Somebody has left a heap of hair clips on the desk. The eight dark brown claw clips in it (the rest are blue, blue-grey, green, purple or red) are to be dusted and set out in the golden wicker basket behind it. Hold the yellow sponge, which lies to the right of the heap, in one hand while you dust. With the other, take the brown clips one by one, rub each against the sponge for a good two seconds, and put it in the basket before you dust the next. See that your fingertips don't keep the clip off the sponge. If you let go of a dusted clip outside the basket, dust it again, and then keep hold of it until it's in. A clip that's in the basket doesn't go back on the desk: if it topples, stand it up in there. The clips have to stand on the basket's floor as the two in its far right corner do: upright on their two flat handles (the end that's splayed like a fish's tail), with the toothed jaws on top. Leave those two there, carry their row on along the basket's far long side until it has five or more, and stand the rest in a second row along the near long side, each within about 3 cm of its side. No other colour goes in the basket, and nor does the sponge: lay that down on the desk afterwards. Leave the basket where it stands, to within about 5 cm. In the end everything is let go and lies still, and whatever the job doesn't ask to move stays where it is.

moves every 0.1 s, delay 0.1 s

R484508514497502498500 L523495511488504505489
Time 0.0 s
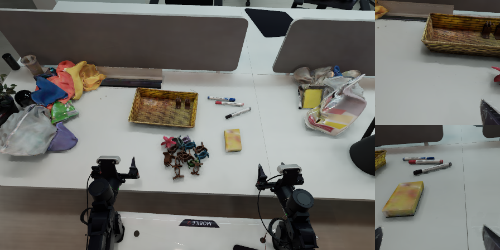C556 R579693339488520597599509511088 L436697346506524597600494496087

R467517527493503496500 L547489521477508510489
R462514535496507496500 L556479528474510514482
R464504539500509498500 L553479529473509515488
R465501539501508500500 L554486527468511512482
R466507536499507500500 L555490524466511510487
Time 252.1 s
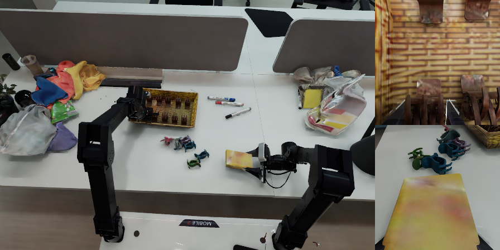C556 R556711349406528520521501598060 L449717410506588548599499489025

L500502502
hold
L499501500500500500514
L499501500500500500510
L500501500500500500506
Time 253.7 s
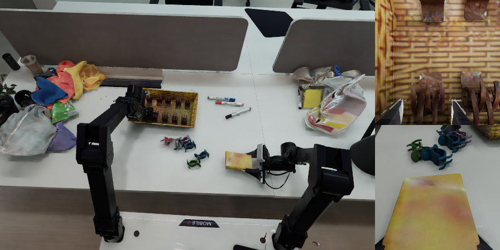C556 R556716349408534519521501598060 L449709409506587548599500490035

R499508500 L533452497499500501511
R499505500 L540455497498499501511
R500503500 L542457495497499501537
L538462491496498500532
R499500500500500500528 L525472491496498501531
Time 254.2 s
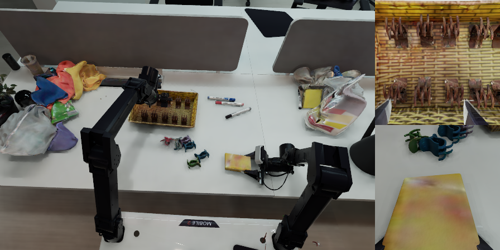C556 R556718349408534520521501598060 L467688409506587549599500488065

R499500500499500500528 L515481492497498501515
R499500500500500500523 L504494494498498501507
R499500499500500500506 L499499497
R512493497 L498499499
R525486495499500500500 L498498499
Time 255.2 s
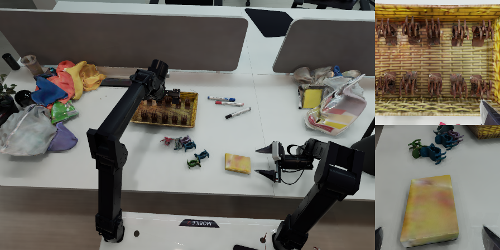C556 R570703347408534520522501598087 L473682407506588547599500489087

R507476494 L499498499
R502489495 L498498499
R500495496 L498498499
R499498497 L499498499
R499498498 L499498499
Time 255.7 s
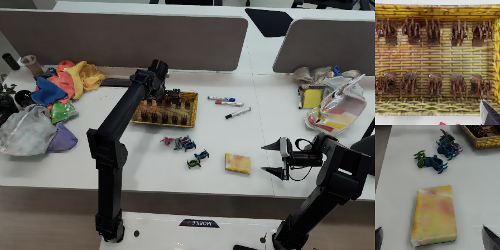C556 R572697346408534520521502598087 L473682407506588547599500489087

R500499498 L499498499
R500499498 L498498499
R500499498 L498498499
R499499498 L499498499
R499499498 L499498499
L499498499
L499498499
L499498499
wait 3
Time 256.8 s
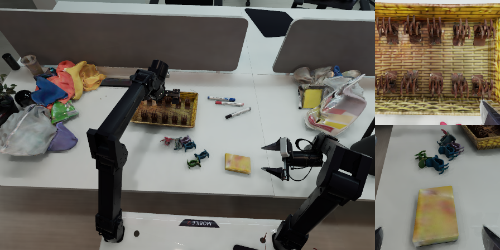C556 R572697346408534519521502598087 L472683407505588547599500490087

hold
hold
hold
hold
hold
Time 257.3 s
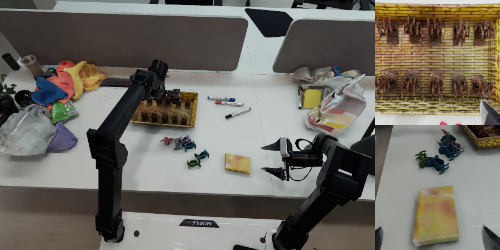C556 R572697346408534519521502598087 L472682407505588547599500490087

hold
hold
hold
hold
hold
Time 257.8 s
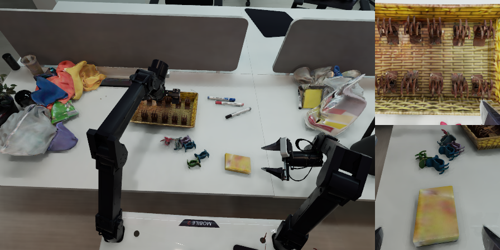C556 R572697346408534519521502598087 L472682407505588547599500490087

done
